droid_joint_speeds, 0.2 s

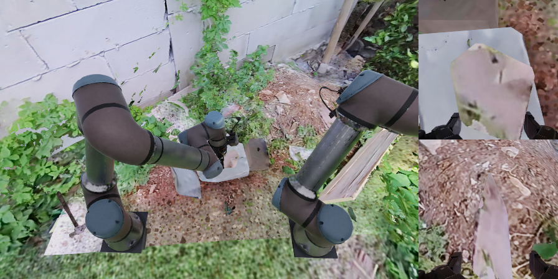R joints 51 -56 101 -147 -78 115, 633 -649 123, 28 4 -96, 45 -89 10, 87. L joints 29 -67 121 -147 -97 -155, 340 -14 103, -7 -10 -99, -99 -8 8, 81. Camera -194 9 1123, 54 3 -84, 3 -100 -2

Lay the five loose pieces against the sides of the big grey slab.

[0.00, 0.00, 0.00, 0.00, 0.00, 0.00, 0.00, -0.43, -0.16, 0.22, -0.09, 0.25, -1.76, 0.33]
